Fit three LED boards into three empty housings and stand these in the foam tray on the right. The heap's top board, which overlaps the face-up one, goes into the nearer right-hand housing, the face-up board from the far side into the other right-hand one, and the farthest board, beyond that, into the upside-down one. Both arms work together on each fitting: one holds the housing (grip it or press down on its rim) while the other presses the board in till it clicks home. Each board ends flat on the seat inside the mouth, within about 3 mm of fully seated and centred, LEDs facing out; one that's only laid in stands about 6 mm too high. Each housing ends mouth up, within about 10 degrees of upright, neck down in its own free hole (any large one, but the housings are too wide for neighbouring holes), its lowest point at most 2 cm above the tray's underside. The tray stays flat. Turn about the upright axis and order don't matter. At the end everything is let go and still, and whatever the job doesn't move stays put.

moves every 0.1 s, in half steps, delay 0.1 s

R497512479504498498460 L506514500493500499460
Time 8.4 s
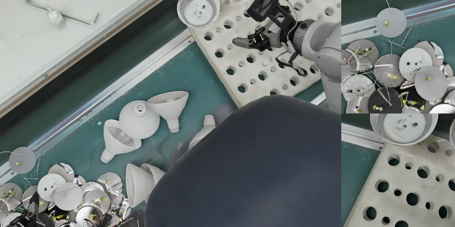C581 R543707341434556550560499580121e609696236 L408704234468558575592500539121e489691144

R495526458510494495460 L510528501483500498460
R492536440510492495460 L516534503480502498460
R493538438510492495460 L516532506480502498460
R493538435510492495460 L517534505479500497460
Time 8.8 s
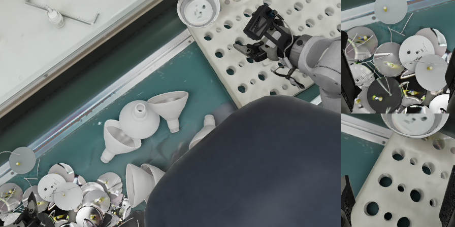C581 R542712332434554552555488583065e609692225 L410711233469569566592504539063e487691144

R493538435508494497470 L516532506480502498460
R492536434507494495485 L516532506480502498474
R493534432508492494495e528444444 L514536505479502497487
R491528431510492495500e534438450 L516536506480502498500e464496492
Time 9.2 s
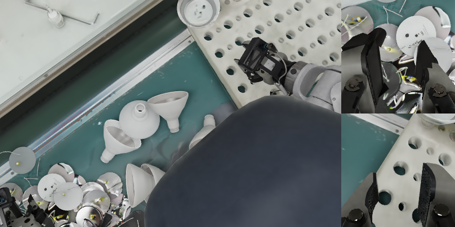C581 R541718320433552554551479584035e610683212 L413719234471579554592509538022e483691145

R493530430509490492500 L514536505480500498500e460492488
R493526430511490494500 L517538502477502499500
R493524430511490494500 L516536503479502497500
R493526427508492494500 L517534505479502497500
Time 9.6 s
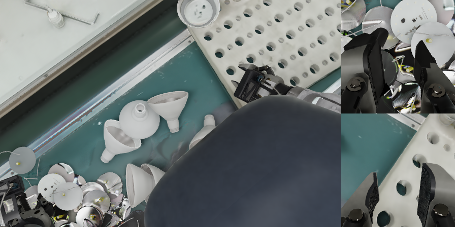C581 R539723307432550554544468584035e615671204 L416726234472587541592513536021e477691145

R491526428510492495500 L514536505479502497500e456496504
R493526427511492494500 L516536506480502498500e449494503
R494526428509490492500 L514536502477502499500
R493522427508490494500 L516536503479502497500
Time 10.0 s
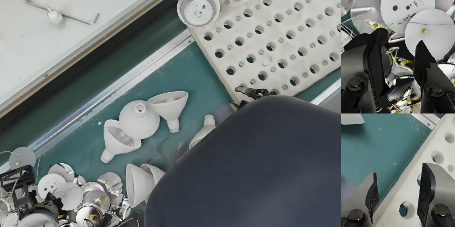C581 R537726294431547555537458583035e618661199 L419734234474593527593517533021e468690147

R493518427511490494500 L514534505480502498500
R493516427511490494500 L516536503479500497500e386454493
R493514427509492492500 L513536501477504499500e362436499
R496508454504494496500 L501520496485506502500
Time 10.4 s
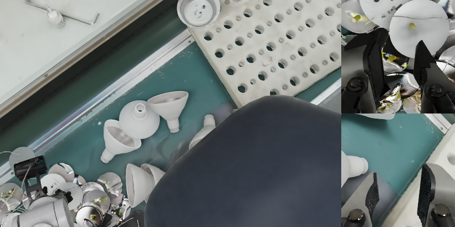C581 R536729281430545556530448580035e620653196 L423741234476596513593519532021e455686150

R496506459503496497500 L503518500487504502500
R496502459508494497500 L509522502487500499500
R496506454505494497500 L507520501487502499500e439466526
R498506469 L501512499492502501500e456472517
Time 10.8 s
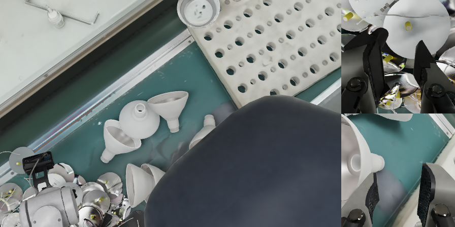C581 R535729274429544555526443578035e621649195 L425745234477597505593521529021e443680153

R497504476501498499500e510492506 L499508499492502501500
R497502479504498498500e512492508 L503510500493500499500
R497504476503496497500 L501510501494500500500
R499504477501496499500 L503508500
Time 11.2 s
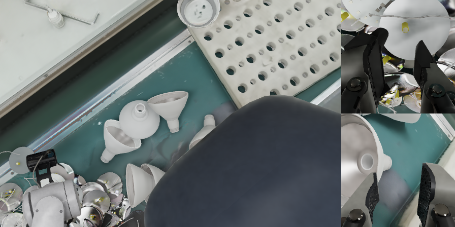C581 R535729270429544555524441577035e622647196 L425747234476597501594522527021e437677156

R499502483 L501506499496500499500e477482514
R499502483501498499500 L501506499496500499500e473480516
R498502485503498497500 L497504500496500502500
R498502485e513498509 L501506501494500500500
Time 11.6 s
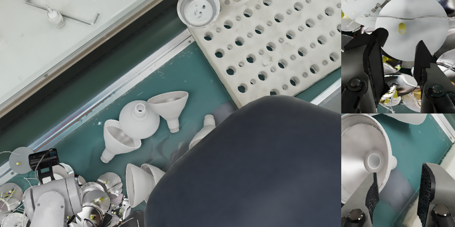C581 R534729267429543555522440576035e623646196 L425748234477597498594523527021e434675158

R499502489501498499500e516500512 L501506501
R499502492 Le483486507
R501502496 Le486486504
L497498497
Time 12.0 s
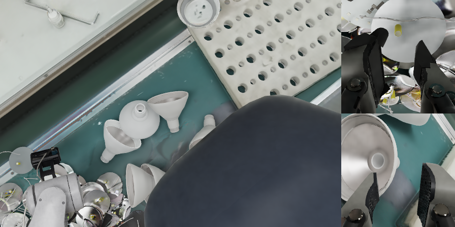C581 R534729266428543555521439576035e624646197 L426749235477597497594523526021e432674160

hold
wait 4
R491508508505496497500 L499512499
R481518515512492495500 L496522499
R472522526515490495500 L496532496
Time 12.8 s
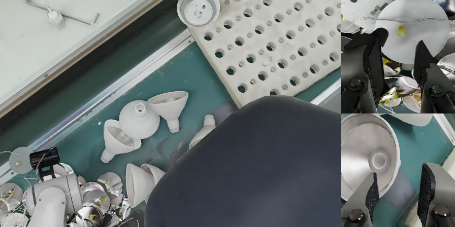C581 R533731266428543554518436575035e624649198 L425751234476597497593524527021e431673160

R471524527514490493500 L497532497498500496500e489492509
R477516523512492495500 L500524497e485486511
R480512520507496498500 L491512498
R481512518 L494510500
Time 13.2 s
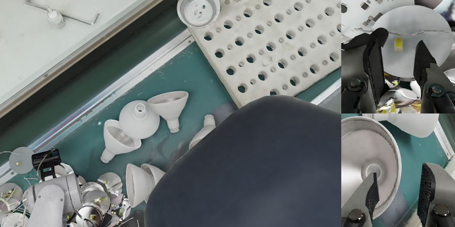C581 R528735270426541553511430570035e623657200 L424755234478598496594522526021e430672161

R481508515e499528513 L497508500
R484506512e502522513 L500508500e488488508
R488504508 L501506501e485484508
R491504508 L496502499
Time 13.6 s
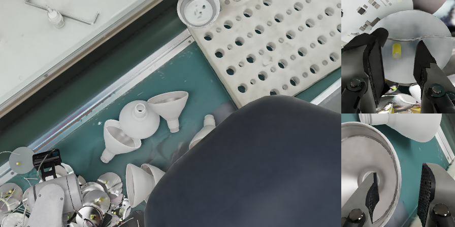C581 R525737273426541553511429570035e622661202 L424757234479598496594522526021e429671162

R491504508 L496500502
R489504509
R489504509
R492502506 Le486484507
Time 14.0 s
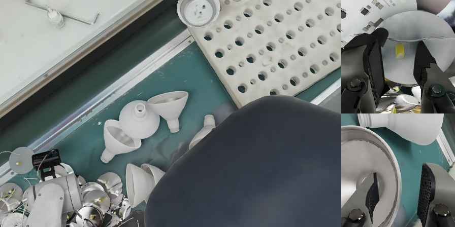C581 R524738274426541553511429570035e621663202 L424757234478598496594522526021e428670162

R496500504500500500465 L500500500500500500480e486484507
R497500503501500499465 L496498499500500503480
R497500503501502499478 L500500500500500500490
R497498503 L503500500500500500495
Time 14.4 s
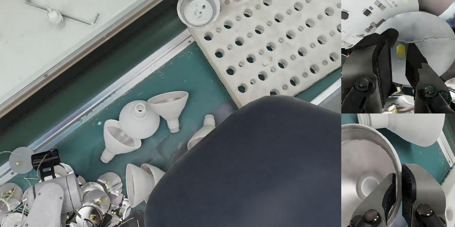C581 R523738274426542553510429570004e621664202 L424757234478597496594522526007e427669163

L503500500500500500495
L500500500500500500495
hold
hold
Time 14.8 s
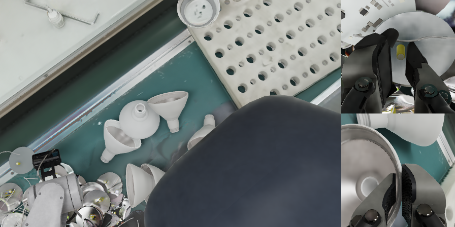C581 R523738274426542553511429570004e621664202 L424757234478597496594522526007e427668163

hold
hold
R502488507 L502498494499500499495
R502478513 L506494487496500499495
R507468522496500502497 L512490481493500496495
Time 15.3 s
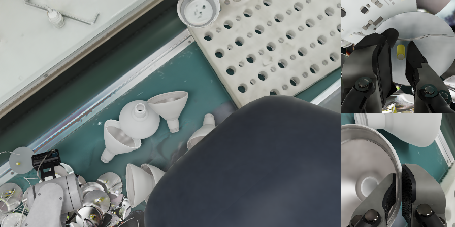C581 R523736275426541554511429570004e621663202 L424757232479598495594522526007e426667163

R510466528490500502497 L514486478491500495495
R514468536480500501497 L514484475491500495495e483474501
R515476540469500502497 L517484475491502492495e480470501
R514476547466500502497 L514468481493502496495
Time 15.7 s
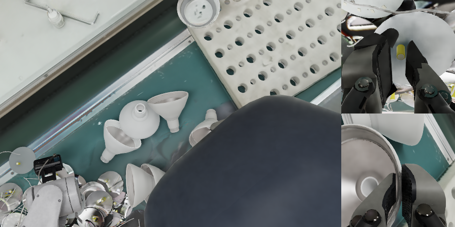C581 R525731281426549546512443581004e622664203 L427754227483598488595520525007e424664162

R513474552466502502497 L515454489494502498495
R511476545475502502497 L514454499
R508480539483502501497e488532513 L509460505501500499495
R508486531483502501497e490532518 L510462506e482466505
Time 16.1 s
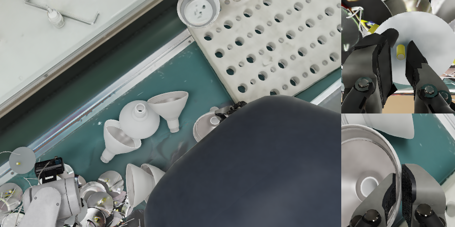C581 R527728288426558534513462592004e620669206 L430745226484598486595519524007e422660162

R506486529485502502497 L510462506503500497495e479460508
R511486545477502501497 L517460517506500490495
R517486563467502501497 L529458528512496481495
R518482580470504503497e483582589 L534466538516494476495
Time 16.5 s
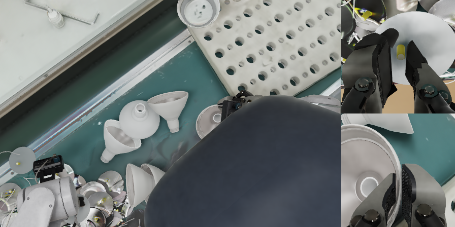C581 R530726294426564520512483598004e617679213 L435738229493599490596509527007e420655162

R518484582472506505497e536558622 L532476539517494475495
R524494572470498498497 L536482535515494474495e494484495
R525494575470498498497 L533482535515492474495e494482495
R525496578474500499497e564490642 L529480534514494475495
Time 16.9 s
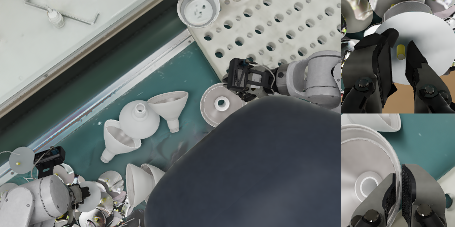C581 R532723307424564507515507599004e620688234 L443733237513599502594487531007e419653160

R526498576477500499497e559476632 L531480535515494474495
R527504572480498496497 L532482533515492474495
R526506573481500497497 L530484532513492477495
R522508572486500498497 L530486529513494477495
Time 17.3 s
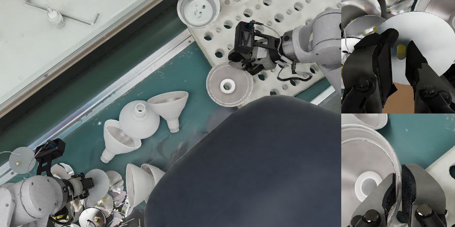C581 R536723321423564496515524596004e627685257 L450729244531594513588466533007e420653159

R522512572489500498497 L532486531514496475495
R520510565491502498497e507476568 L536482535515494474495
R519510560493502499497e507474562 L542480543516492469495
R514506536 L545478543519492466495
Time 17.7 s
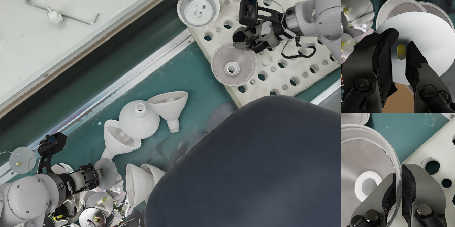C581 R540725333423563491515531594004e628682269 L457725251548584525578446531007e421655159

R507504517 L544480541519492466495
L544480541516492466495
L544478544516492466495
Re510486506 L544478544518492468495
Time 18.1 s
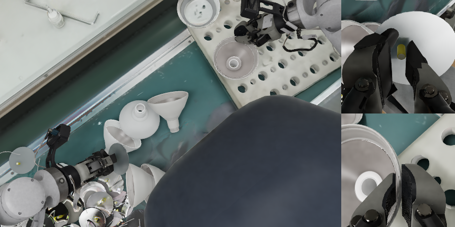C581 R541726335424564491515532594004e629681273 L466720260565566539560425527007e423660159

Re512484508 L544478541518492468495
R506504500 L545478540518492468495
L545478543518492465495e533552511
L545478543518492465495e538556515
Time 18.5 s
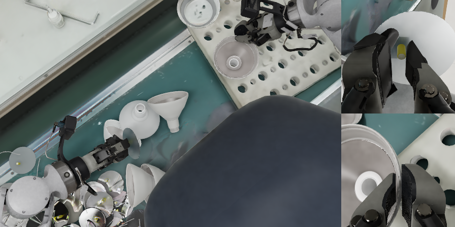C581 R541726335424564491515531594004e630679273 L475715269575543550539410518006e427668161

L545478543518492465495
L544478541519492466495
Re512484508 L542478543518492468495
Re513482509 L545478543516492466495
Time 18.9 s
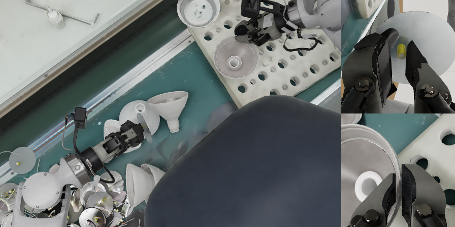C581 R540725335423563491515532594004e630679274 L484710277580517558516401507006e434677165

L542478540515492468495
L527488524510496480495
L520490520509496484495
L521488521510496482495
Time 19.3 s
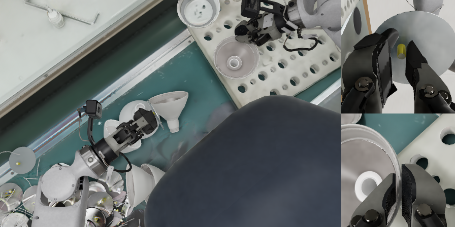C581 R541726335424564491515531594004e631677275 L490706284578498562499400498006e441684169

L524490521507496483495e536528516
Re510484506 L518492516506496487495e532522512
Re512482508 L512492511505498491495
L510496509504498493495
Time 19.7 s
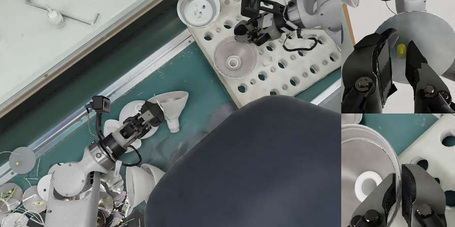C581 R541726335423564491515531594004e632676275 L493704287576488563490401493006e446688172

L508494509505498491495
L509494508504498493495
L509496508504498493495
L509494508504498493495
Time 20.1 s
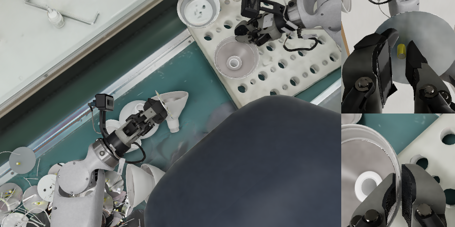C581 R541726335423564491515532594004e633675276 L495703289575482564485402490006e448689174

Re509484508 L509496508502500494495
Re507486507 L507496504
L503498503
hold
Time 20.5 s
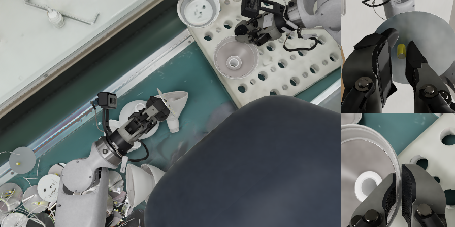C581 R541726335424564491515531594004e633674276 L496703289574480564483402490006e449690175

hold
hold
hold
hold
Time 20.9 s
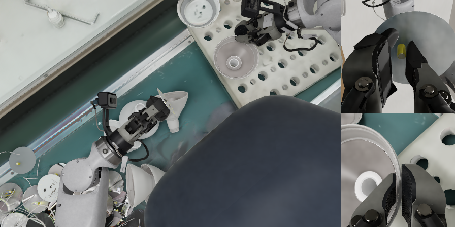C581 R541726335423564491515532594004e633674276 L496703290574480564483402489006e449690175

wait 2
R501502499500500503497
R503506500502498504497
R506514500503498508497
R506516500502498513497
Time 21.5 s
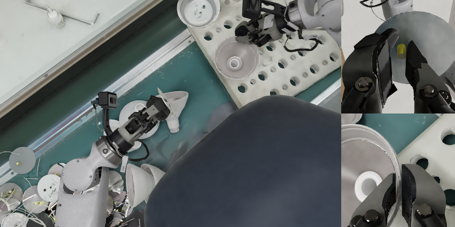C581 R541727335422562491513530594004e633674276 L496703290574480564483402489006e449690175

R504520501501500508497e499502499
R503522503500500506497e500496506
R504526498
R503528500
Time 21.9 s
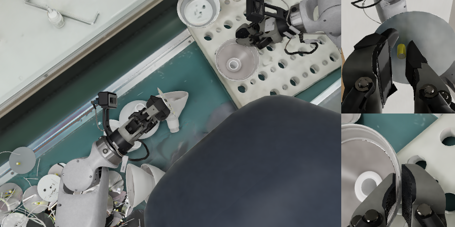C581 R543732335419558490511531595004e633675275 L496703290574480564483402489006e449690175

R497514500
R496512502e504490511
R496514502e505486515
R503518500
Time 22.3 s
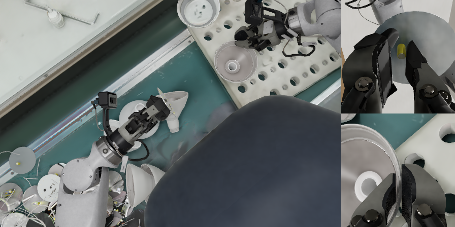C581 R542735335419558491511531594004e632676276 L496703290574480564483402489006e449690175

R500514500
R497508500
R497508500e507484514
R497508500e508480518
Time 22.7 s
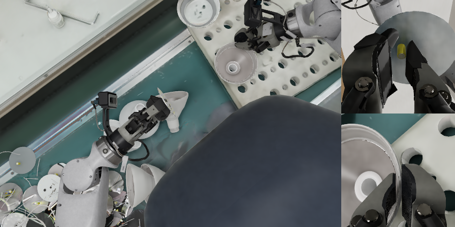C581 R542737335418557491511531594004e632675277 L496703290574480564483402489006e449690175

R504514498
R501508499
hold
Re503490508
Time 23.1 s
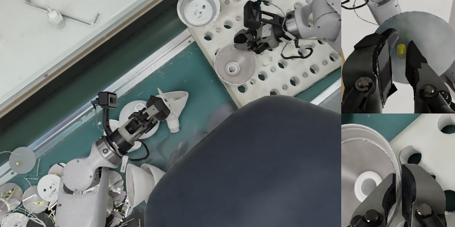C581 R542739335419558491511531594004e633673279 L496703290574480564483402489006e449690175

Re503490508
hold
hold
hold
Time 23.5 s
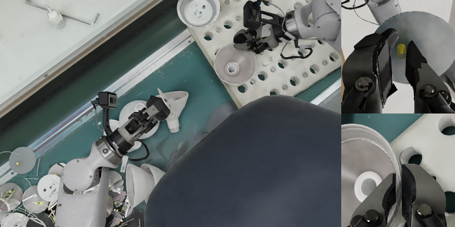C581 R542739335419558490511531595004e633672280 L496703290574480564483402489006e449690175

hold
R500500500500500500525
R500502500500500500525
R500500500500500500519
hold
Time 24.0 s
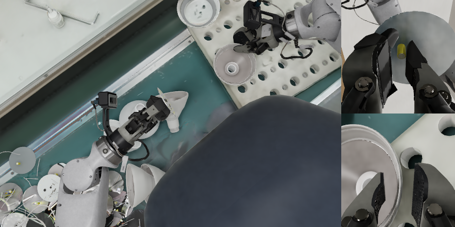C581 R542739335419558490511531595027e633672280 L496703290574480564483402489006e449690175

hold
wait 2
R510490501
R520478502
R528466501
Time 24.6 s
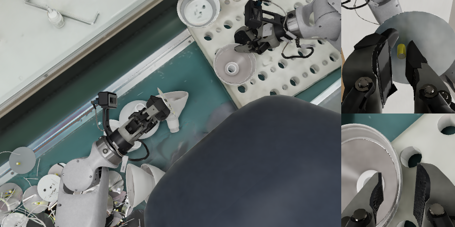C581 R544737336419557491511531594027e635669280 L496703290574480564483402489006e449690175

R534458498e533436511
R510456480496500499540e532432512
R486458458493498496540
R468466448490498499540
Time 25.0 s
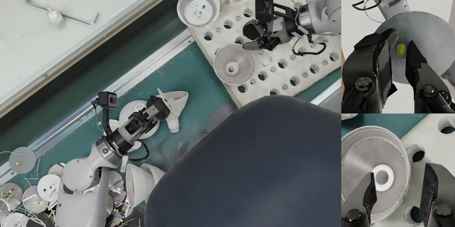C581 R545728333418557490512533593058e640660281 L496703290574480564483402489006e449690175

R463472454489500501536
R462476456489500501524
R460474457489500501511
R460474457483502501500
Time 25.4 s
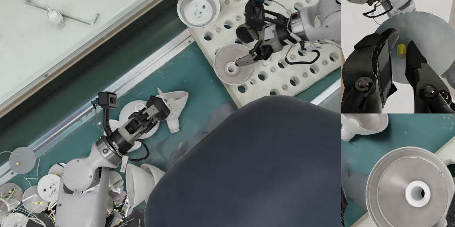C581 R537722324418555486513541590093e641656281 L496703290574480564483402489006e449690175

R460472457480502501500
R460474457477502501500
R460474457475502502500
R459474459475502502500
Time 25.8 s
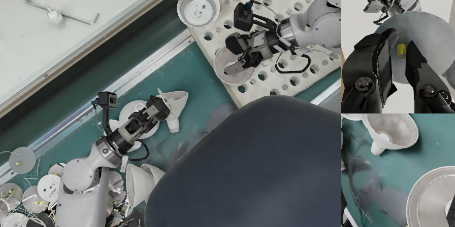C581 R529717316416551480515557581093e640654284 L496703290574480564483402489006e449690175

R459474459476504503500
R459472459475504502500
R460472457473502503500
R458470457470504503500
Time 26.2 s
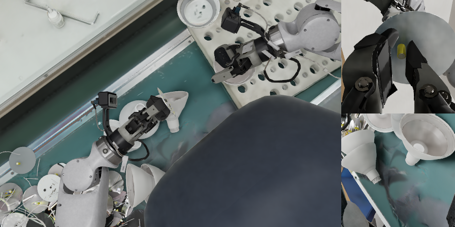C581 R521711308415545474517572568093e639654288 L496703290574480564483402489006e449690175

R455468455466506502500
R458468457466504505500
R461470466465506506500e487546488
R464474468463508505500e486550485
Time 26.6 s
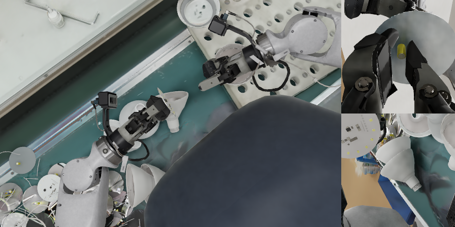C581 R513706300413537467519587546093e636658288 L496703290574480564483402489006e449690175

R466474470465506506500
R476482479479504506500
R481486486483504504500
R482486484482504503500
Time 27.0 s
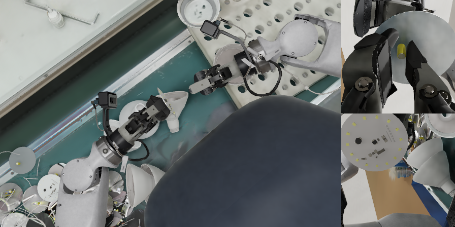C581 R508702295411528465518594528093e634664286 L496703290574480564483402489006e449690175

R483488483485502502500
R485488487487502502500
R490490491490502502500
R491492492492502503500
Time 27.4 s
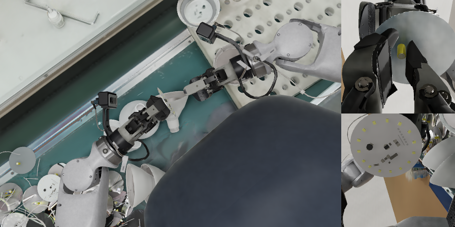C581 R506700293410524464518597519093e633667285 L496703290574480564483402489006e449690175

R490492491490502502500
R490492491490502502500
R490492491490502502500
R493494493493500502500
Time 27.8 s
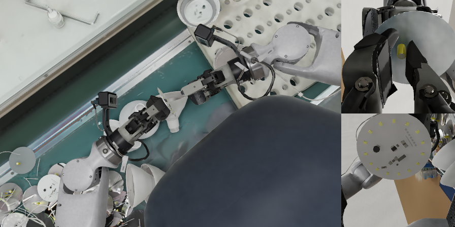C581 R504700291409521464518598512093e633669285 L496703290574480564483402489006e449690175

R496494496
hold
hold
hold
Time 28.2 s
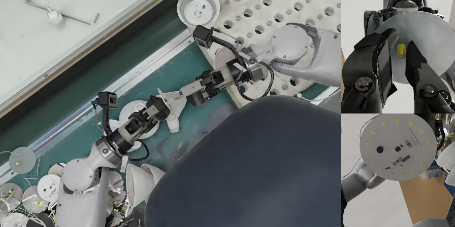C581 R503699290409520463517598511093e632670284 L496703290574480564483402489006e449690175

R487502497
R475504492500502500500
R470504492
R473502492
R477500493500502503500
